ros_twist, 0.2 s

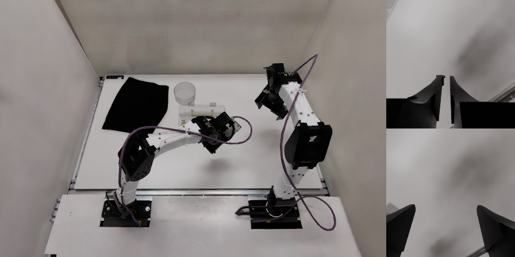R 388 -316 166, 29 -29 -91, -70 -71 1, 86. L 247 -55 91, 31 -27 -91, -78 -62 -8, 11. Camera -183 23 954, 52 1 -85, 0 -100 -1

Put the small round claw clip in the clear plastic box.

right_twist: {linear: {x: 0.000, y: 0.000, z: 0.000}, angular: {x: 0.00, y: 0.00, z: 0.00}}
right_gripper: {position: 0.086}
left_twist: {linear: {x: 0.120, y: -0.003, z: 0.021}, angular: {x: 0.07, y: -0.28, z: -0.65}}
left_gripper: {position: 0.005}
